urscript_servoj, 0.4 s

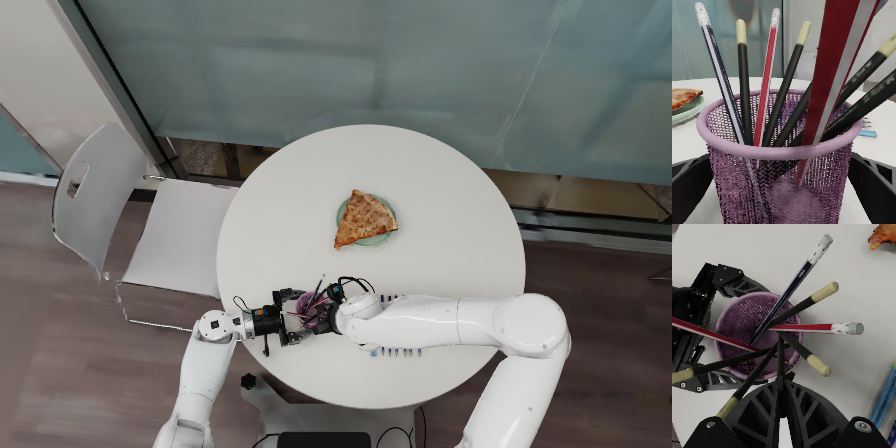R joints 10 -58 -32 -115 137 16 -42, 387 12 133, 31 31 -90, 48 -87 -14, 6. L joints 78 -68 -74 -62 -18 -17 -70, 417 65 52, 24 -96 -16, -97 -24 0, 86. Camera 43 -29 1296, 46 2 -89, 1 -100 -2
servoj([0.1747, -1.0093, -0.5546, -2.0098, 2.3936, 0.2755, -0.7290]) # right
rq_move(241) # right
servoj([1.3694, -1.1835, -1.2989, -1.0900, -0.3054, -0.3013, -1.2298]) # left
rq_move(52) # left

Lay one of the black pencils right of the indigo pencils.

servoj([0.2571, -0.9189, -0.5416, -2.1325, 2.4459, 0.2987, -0.7737]) # right
rq_move(255) # right
rq_move(148) # left
